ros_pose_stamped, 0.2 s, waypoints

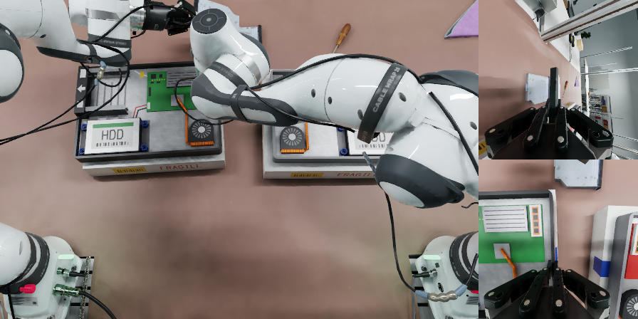R 420 81 99, 0 -1 -100, 6 -100 1, 8. L 669 133 158, 25 -87 -43, 0 -44 90, 18. Camera -95 19 1042, 35 0 -94, 0 -100 0
right_pose: {position: {x: 0.4199, y: 0.0808, z: 0.0990}, orientation: {x: 0.999, y: 0.032, z: -0.001, w: 0.004}}
right_gripper: {position: 0.0080}
left_pose: {position: {x: 0.6694, y: 0.1333, z: 0.1585}, orientation: {x: 0.842, y: 0.067, z: 0.106, w: 0.524}}
left_gripper: {position: 0.0177}

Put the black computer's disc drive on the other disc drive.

right_pose: {position: {x: 0.4198, y: 0.0808, z: 0.0990}, orientation: {x: 0.999, y: 0.032, z: -0.001, w: 0.004}}
right_gripper: {position: 0.0000}
left_pose: {position: {x: 0.6869, y: 0.0938, z: 0.1363}, orientation: {x: 0.832, y: 0.075, z: 0.112, w: 0.538}}
left_gripper: {position: 0.0000}
